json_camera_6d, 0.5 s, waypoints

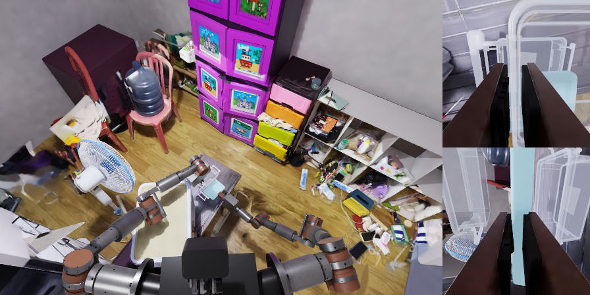R -5 295 1535, -70 -49 51, 12 63 77, 6. L -123 206 1513, 5 50 87, 69 -65 33, 7. Camera 1548, 0 -54 -84
{"right": {"position": [-0.005, 0.295, 1.535], "rotation": [0.703, -0.599, 0.384, 0.119, 0.630, 0.767], "gripper": 0.006}, "left": {"position": [-0.123, 0.206, 1.513], "rotation": [-0.727, -0.577, 0.373, 0.685, -0.649, 0.331], "gripper": 0.007}}

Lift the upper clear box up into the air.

{"right": {"position": [-0.036, 0.277, 1.562], "rotation": [0.690, -0.610, 0.389, 0.139, 0.640, 0.756], "gripper": 0.000}, "left": {"position": [-0.125, 0.212, 1.515], "rotation": [-0.726, -0.576, 0.377, 0.686, -0.645, 0.335], "gripper": 0.000}}
